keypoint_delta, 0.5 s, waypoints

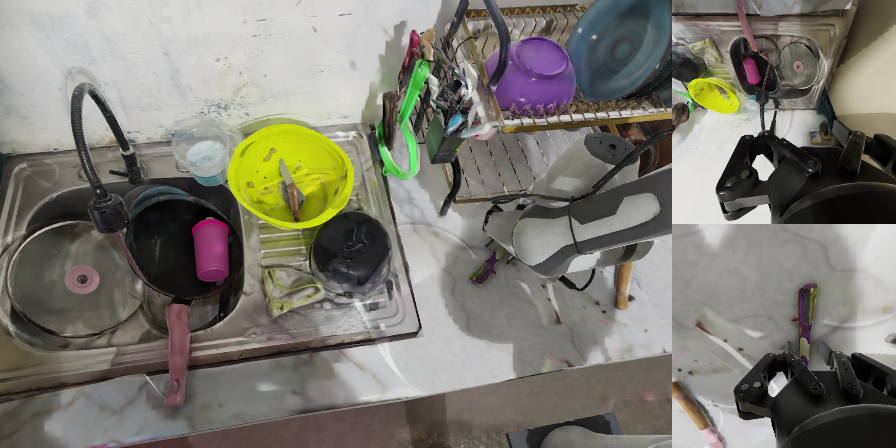R 391 780 342, -2 100 -1, -72 -1 69, 48. L -408 394 158, -6 87 49, -99 3 -16, 87. Camera 794, 6 89 45, 100 -7 0

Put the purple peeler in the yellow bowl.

R500499499466499534535500468 L500500500496500499504500501
